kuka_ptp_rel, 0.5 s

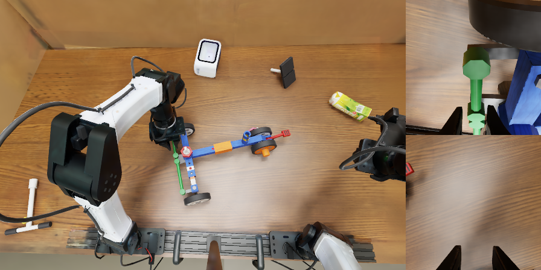R joints -28 62 65 -76 -6 -12, 200 -339 229, 33 -8 -94, -25 -97 -1, 26. L joints -17 113 82 -75 6 -30, 278 140 90, -29 -3 -96, 21 -98 -3, 17. Camera 42 6 748, 38 5 -92, 2 -100 -5

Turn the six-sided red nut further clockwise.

R: GRIP(26.6)
L: PTP_REL {A1 0.16, A2 -0.01, A3 2.54, A4 -2.28, A5 0.18, A6 0.31}
L: GRIP(17.2)
